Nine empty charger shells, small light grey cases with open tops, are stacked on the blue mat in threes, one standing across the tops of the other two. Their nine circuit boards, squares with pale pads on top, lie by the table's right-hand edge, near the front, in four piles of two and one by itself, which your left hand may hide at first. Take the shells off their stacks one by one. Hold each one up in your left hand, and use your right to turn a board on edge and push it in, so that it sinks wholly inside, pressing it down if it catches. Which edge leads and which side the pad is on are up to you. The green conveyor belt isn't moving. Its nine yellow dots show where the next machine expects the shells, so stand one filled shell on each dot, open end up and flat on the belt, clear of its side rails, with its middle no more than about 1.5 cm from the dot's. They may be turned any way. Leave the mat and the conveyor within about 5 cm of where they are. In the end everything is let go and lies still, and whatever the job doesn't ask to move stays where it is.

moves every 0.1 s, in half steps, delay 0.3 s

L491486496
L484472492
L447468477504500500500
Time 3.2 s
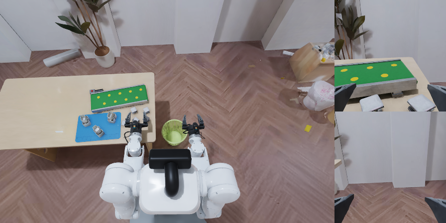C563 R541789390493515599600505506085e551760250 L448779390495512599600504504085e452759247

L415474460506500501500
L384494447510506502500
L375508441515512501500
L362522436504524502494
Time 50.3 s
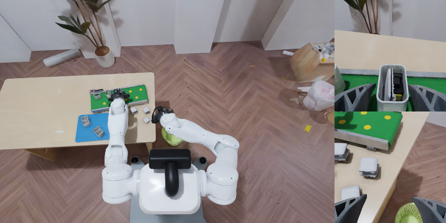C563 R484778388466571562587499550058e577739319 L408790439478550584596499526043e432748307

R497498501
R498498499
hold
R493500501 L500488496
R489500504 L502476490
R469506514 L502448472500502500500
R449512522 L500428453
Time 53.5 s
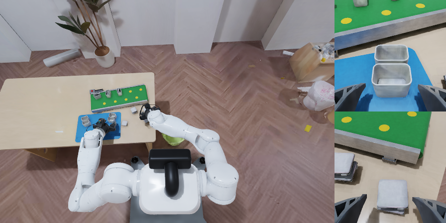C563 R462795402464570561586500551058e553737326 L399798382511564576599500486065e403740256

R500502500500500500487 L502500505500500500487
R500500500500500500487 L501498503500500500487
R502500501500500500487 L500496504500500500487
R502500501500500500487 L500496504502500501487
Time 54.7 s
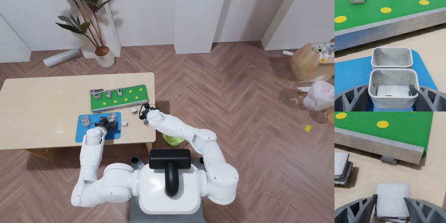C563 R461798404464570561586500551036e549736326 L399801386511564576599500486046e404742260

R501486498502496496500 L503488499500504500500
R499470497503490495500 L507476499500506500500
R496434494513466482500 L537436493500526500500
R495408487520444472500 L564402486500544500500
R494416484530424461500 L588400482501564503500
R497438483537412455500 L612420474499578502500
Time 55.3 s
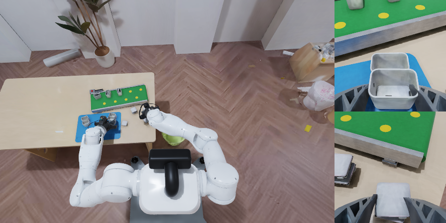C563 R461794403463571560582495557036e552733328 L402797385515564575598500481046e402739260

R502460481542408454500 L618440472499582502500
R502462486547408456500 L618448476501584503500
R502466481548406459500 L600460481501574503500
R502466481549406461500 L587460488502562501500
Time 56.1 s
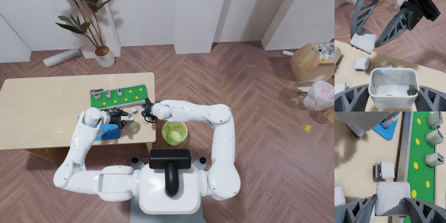C563 R458773395438570536462433564036e562694341 L442771375571565528538499408047e390723278

R500468482556410480500
R498464486558410485500
R499468484559410488500
R497468483558408490500
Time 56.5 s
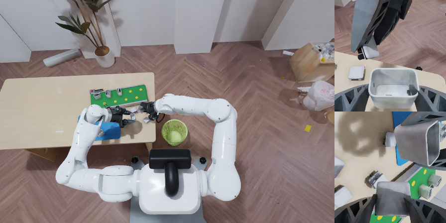C563 R457766389432571519428431494036e560681341 L445770375572565524532500405047e391724281

R496466480557408496500
R496466485558410499500
R493470483558410503500
R485470480556410507500
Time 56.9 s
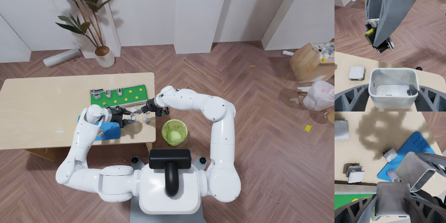C563 R456759384429571501454455423036e554674340 L445770375572565525532500405047e391724281

R474484481543430507500
R460494481532448507500
R458508480518472504500
R461514484505490503500
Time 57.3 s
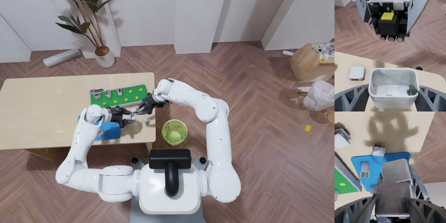C563 R454753380432572484515492401036e546672339 L445770375572565525532500405047e391724281

R474512490
R485506495
R493502497
R495500496
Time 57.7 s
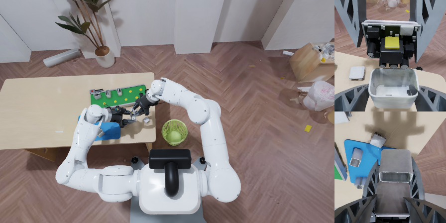C563 R447754377433572480532504405036e539674339 L445770375572565525532500405047e391724281

R497502496
R497502496
R497500496
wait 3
R499500497
R500498496
R499502497
R500506500
R501516503
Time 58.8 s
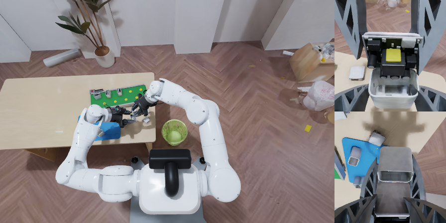C563 R445754376433572480533504406036e538675339 L445770375572565525532500405047e391724281

R502526501
R501526503
R501524503
R501516503
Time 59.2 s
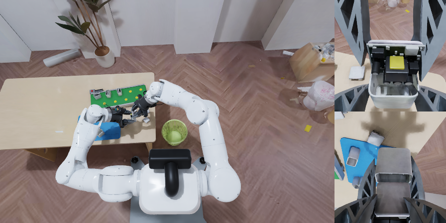C563 R445756375433571480533504406036e538676339 L445770375572565525532500405047e391724281

R501510503
R503504504
R503504504
R503502504
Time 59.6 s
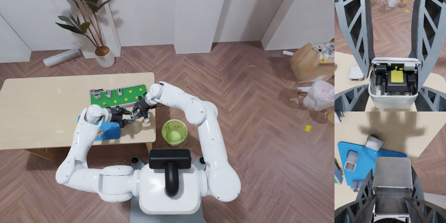C563 R445760375433571480533504406036e537679339 L445770375572565525532500405047e391724281

R503502504
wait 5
R500502500500500500514
R500502500500500500514
R503498499500500500510
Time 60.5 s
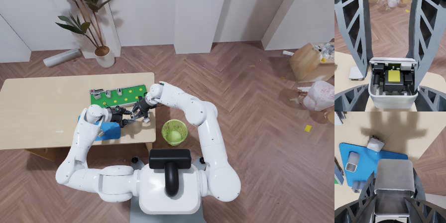C563 R445760376433572480533504406036e537679339 L445770375572565525532500405047e391724281

R504494500
R517472506496506498500
R528450511492514498500
R521458512475544497500 L497504516500492500500
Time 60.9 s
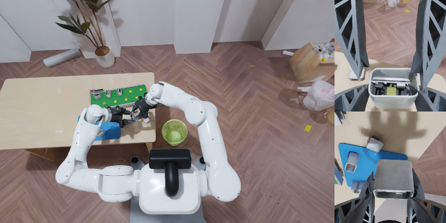C563 R445760375433572480533504406049e537678339 L445770375572565525532500405047e391724281

R508482506459568494500 L492508531500486500500
R504504495444582496500 L484516570501470498500
R502508501440592500500 L476522602501456498500
R504520502436594505500 L474526620499450497500
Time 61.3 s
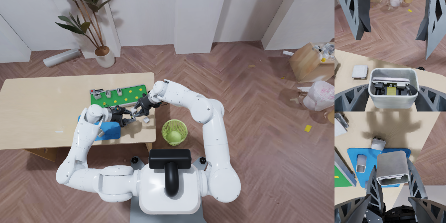C563 R449754378431571486510490401049e543673339 L444770377571565527536500407047e392725282

R502528501434592508500 L472526628499446497500
R503534504432592512500 L473526631501444498500
R499532506435592516500 L473526631501446498500
R500534504436590523505 L473526631501446498500
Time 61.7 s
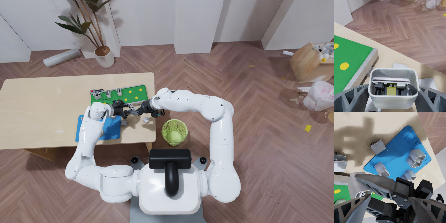C563 R449757381427568506449450430049e553673340 L438775399558565548564500423047e398731289

R498534504436590527505 L473526631501446498500
R502536505437590530500 L480530617500452496500
R497534505439590535500 L482534602500456496500
R497534505441590541500 L487534565499472497500
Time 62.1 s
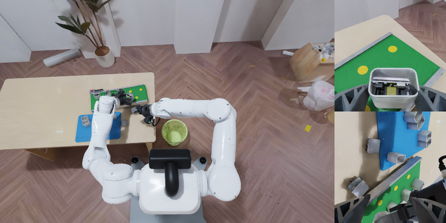C563 R450763385428564526434425505052e560683341 L431782426534565568589501455047e412738303

R496534505442588543500 L498532532499488497500
R497536505445588549500 L494526513
R498536510448590553500 L503518504
R497540505449588556505 L503508499500500500515
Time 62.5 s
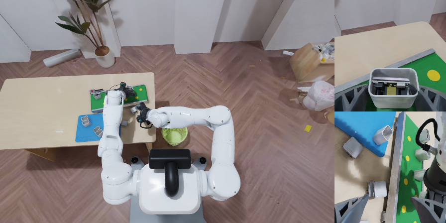C563 R450769388436562546481430569053e562703340 L428788443517564575598500478047e426737316

R497538507454588560505 L503504499500500500515
R497538505460578556500 L503504499500500500510
R496536503466568553500 L503504499
R499522502479542534500 L503504499
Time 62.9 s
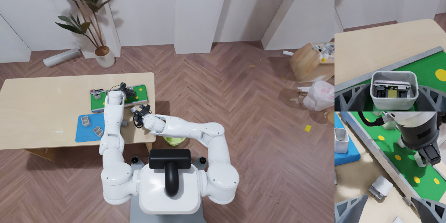C563 R451775392449558564554463576056e557730330 L427791444515564575598500480055e427736318

R499514497490520517500 L503504499
R501504503497508507500 L503504499
hold
hold
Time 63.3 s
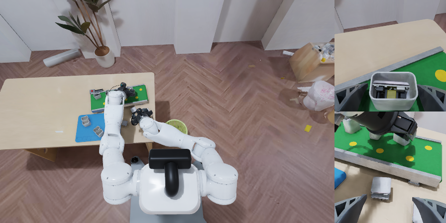C563 R450781393459557572586497551058e548745318 L427791444515564575598500480060e427736318

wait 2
R493502501497500501500 L495490487
R487506505496500498500 L491478476
R472524513492500494500 L474462439
R457540521488498492500 L462454407
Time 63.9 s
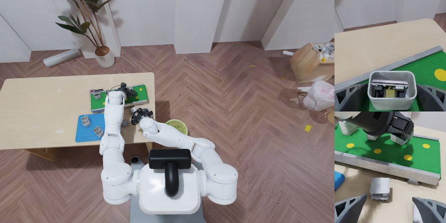C563 R450781393460557572587499550058e547745317 L427791443516565575598500480060e426736317

R465532519492500494500 L446478386
R481516513495500496500 L444502380
R490506506 L442518375499498502500
R498500504 L442518375499496502500
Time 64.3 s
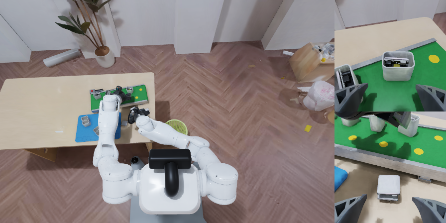C563 R444787395461563568587500550058e540743318 L421784430515564575598499480060e418743303

L442520375500496500500
L439518376500494500500
L449518389497494501505
L457514404499496502505
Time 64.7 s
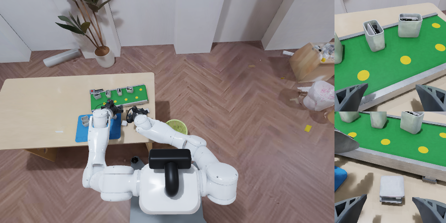C563 R442789396462564567587499550058e536741319 L411786409514564575598500482060e410746281

L474508439
L486506464
L496498489
hold
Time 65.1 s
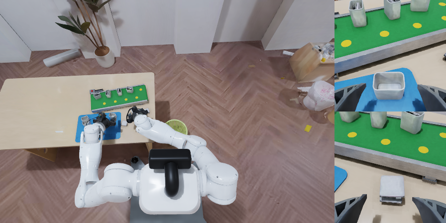C563 R442789396462564567587499550058e536741319 L401789387511564576599500485064e407745260

L502496501
L502496501
hold
hold
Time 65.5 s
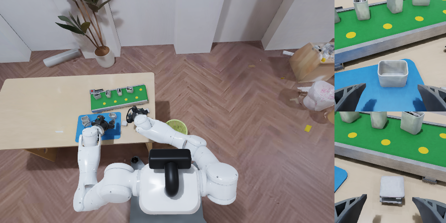C563 R442789396462564567586499550058e536741319 L399790382511564576599501486064e407744256

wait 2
R498504504 L502504505
R497508507 L502508510
R489522519 L503524526
R484534530 L503540539
R485540533 L506546547
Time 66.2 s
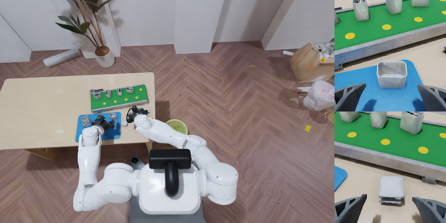C563 R442789397462564567586499550058e535741319 L399790383511564576599500485064e407744257

R485538533 L508546548
R490526522501502498494 L505530536500500500494
R497514512503502499494 L504518520500500500494
R496504505502500501487 L500506509500500500487
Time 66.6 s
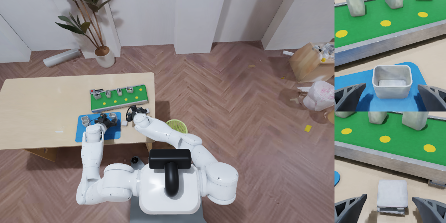C563 R439795401461564566586500550058e530738320 L400796389511564576599500485064e408746263

R499502502500500500487 L501504503498500499487
R497498501500500500487 L501500503500500500487
R498500499500500500487 L501500503500500500487
R498500499500500500487 L500500500500500500487
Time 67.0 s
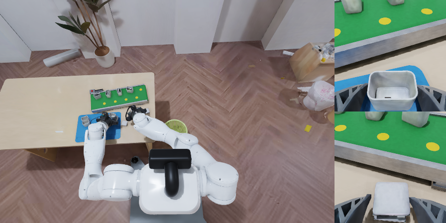C563 R438798404462564567587499550046e525735320 L400801394511564576599500485052e409747268

R500500500500500500487 L500500500500500500494
R500500500500500500494 L500500500500500500494
R500500500500500500494 L500500500500500500494
R500500500500500500494 L500500500500500500504
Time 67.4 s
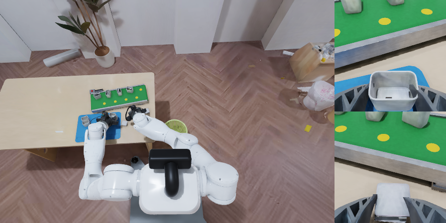C563 R438798404462564567587499550036e525735320 L400801394511564576599500485046e409747268

R500488500501496498504 L503488499500502500500
R500474500503492495500 L508476497500504500500
R499446502511470481500 L535434488500524500500
R497426501519448469500 L560402476500542500500
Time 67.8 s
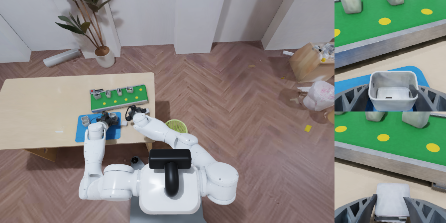C563 R438798404462564567586499550036e525735320 L401800394511564576599500485047e408746268

R504436502529428458500 L583400466503562504500
R509458500537414451500 L606420455501576503500
R524468496542410449500 L613442450499580502500
R532462493545410453500 L612450451499580502500
